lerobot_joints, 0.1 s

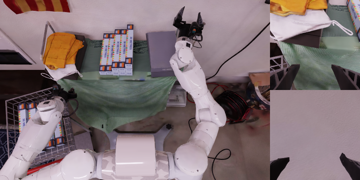R joints -30 -53 50 -89 66 9 -49, 690 -270 379, 95 -25 16, -20 -94 -29, 88. L joints -4 23 6 -135 -110 37 34, 382 381 130, 72 5 -69, 7 -100 1, 58. Camera 18 1 1024, 38 0 -93, 0 -100 0
{"right_j1.pos": -30.4, "right_j2.pos": -53.2, "right_j3.pos": 50.2, "right_j4.pos": -89.0, "right_j5.pos": 66.2, "right_j6.pos": 8.7, "right_j7.pos": -49.0, "right_grip.pos": 99, "left_j1.pos": -4.1, "left_j2.pos": 23.0, "left_j3.pos": 5.8, "left_j4.pos": -134.8, "left_j5.pos": -110.1, "left_j6.pos": 37.1, "left_j7.pos": 34.1, "left_grip.pos": 66}

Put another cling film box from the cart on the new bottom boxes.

{"right_j1.pos": -30.4, "right_j2.pos": -53.2, "right_j3.pos": 50.2, "right_j4.pos": -89.0, "right_j5.pos": 66.2, "right_j6.pos": 8.7, "right_j7.pos": -49.0, "right_grip.pos": 99, "left_j1.pos": -2.8, "left_j2.pos": 28.3, "left_j3.pos": 7.0, "left_j4.pos": -133.5, "left_j5.pos": -105.2, "left_j6.pos": 38.3, "left_j7.pos": 27.9, "left_grip.pos": 65}
